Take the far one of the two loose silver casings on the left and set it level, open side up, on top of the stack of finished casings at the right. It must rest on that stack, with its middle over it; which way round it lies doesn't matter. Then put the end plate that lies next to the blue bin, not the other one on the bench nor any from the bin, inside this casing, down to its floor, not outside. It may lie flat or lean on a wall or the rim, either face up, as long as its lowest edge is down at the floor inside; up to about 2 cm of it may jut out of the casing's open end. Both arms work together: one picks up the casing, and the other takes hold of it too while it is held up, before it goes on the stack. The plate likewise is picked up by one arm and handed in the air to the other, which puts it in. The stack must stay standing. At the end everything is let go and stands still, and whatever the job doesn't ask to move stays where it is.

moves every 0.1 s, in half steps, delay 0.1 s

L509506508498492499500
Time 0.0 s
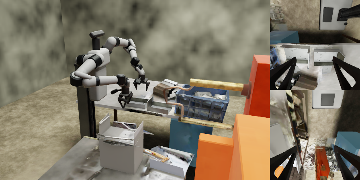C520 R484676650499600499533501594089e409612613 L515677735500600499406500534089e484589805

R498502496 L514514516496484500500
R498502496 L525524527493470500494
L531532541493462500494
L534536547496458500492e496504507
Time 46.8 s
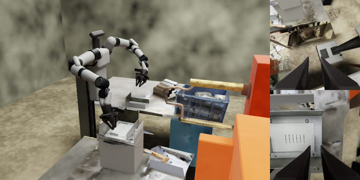C520 R472661545530594487464499407024e408589613 L507655698461573444418500558028e487589802

R496432507
R499450506
R501472506
R501486503
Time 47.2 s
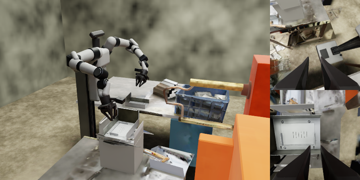C520 R471650545531594487463499407024e406583614 L507655698461573444418500558028e487589802

R501496506
R501496506
R502496504
R502496504
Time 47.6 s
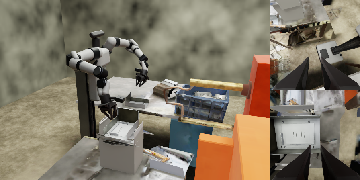C520 R471649545531594487464499407024e406583615 L507655698461573444418500558028e487589802

R501498503
hold
hold
hold
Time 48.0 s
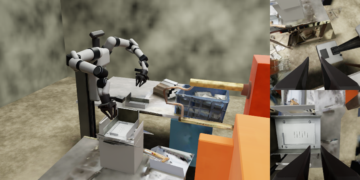C520 R471649546531594488464500407024e406583615 L507655698461573444418500558028e487589802

hold
hold
hold
hold
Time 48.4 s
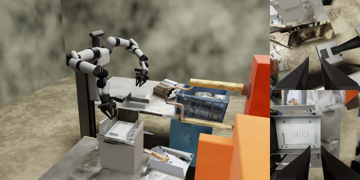C520 R471649546531594488464500407024e406583615 L507655698461573444418500558028e487589802

hold
hold
hold
hold
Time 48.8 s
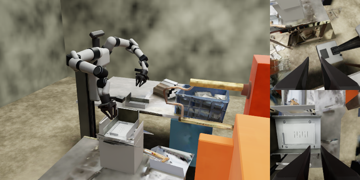C520 R471649546531594488464500407024e406583615 L507655698461573444418500558028e487589802

hold
hold
hold
hold
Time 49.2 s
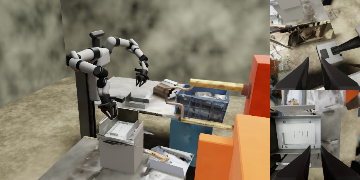C520 R471649546531594488464500407024e406583615 L507655698461573444418500558028e487589802

done
